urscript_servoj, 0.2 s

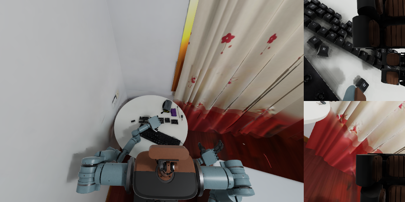R joints 88 -93 32 68 -98 -131 -38, 276 -411 142, 78 1 -62, -4 100 -2, 144, tips -79 -43 124, -125 -204 92, -101 -217 86, -14 -82 62, 6 -92 53. L joints -112 -100 -71 46 -111 -37 -35, 508 12 42, 27 17 -95, 79 -60 12, 42, tips -73 77 106, -77 127 113, -55 141 112, -12 82 61, 8 92 54. Camera -103 67 1176, 64 1 -77, 3 -100 1
servoj([1.5335, -1.6266, 0.5567, 1.1857, -1.7055, -2.2837, -0.6602]) # right
rq_move(1) # right
set_thumb([-0.079, -0.043, 0.124]) # right
set_index([-0.125, -0.204, 0.092]) # right
set_middle([-0.101, -0.217, 0.086]) # right
set_ring([-0.014, -0.082, 0.062]) # right
set_little([0.006, -0.092, 0.053]) # right
servoj([-1.9502, -1.7395, -1.2329, 0.8059, -1.9383, -0.6405, -0.6084]) # left
rq_move(182) # left
set_thumb([-0.073, 0.077, 0.106]) # left
set_index([-0.077, 0.127, 0.113]) # left
set_middle([-0.055, 0.141, 0.112]) # left
set_ring([-0.012, 0.082, 0.061]) # left
set_little([0.008, 0.092, 0.054]) # left

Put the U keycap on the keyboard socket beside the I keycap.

rq_move(2) # right
set_index([-0.126, -0.204, 0.092]) # right
servoj([-1.9467, -1.7494, -1.2498, 0.7792, -1.9519, -0.6526, -0.5697]) # left
rq_move(177) # left
set_thumb([-0.073, 0.077, 0.105]) # left
set_index([-0.077, 0.127, 0.112]) # left
